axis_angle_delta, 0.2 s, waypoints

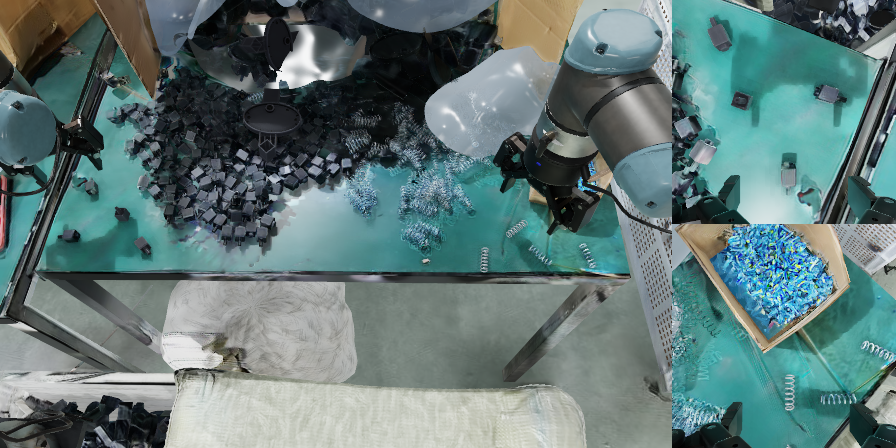R 389 -230 68, 0 0 -100, -78 -62 0, 87. L 459 503 68, 0 0 -100, -35 94 0, 87. Camera -1 -10 716, 49 9 -87, 5 -100 -7

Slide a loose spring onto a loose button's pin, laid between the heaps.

right position: 0.0 0.2 -0.9; rotation: -0.68 0.68 0.28 0.1; gripper: 4.8
left position: 0.5 0.0 -0.8; gripper: 4.8
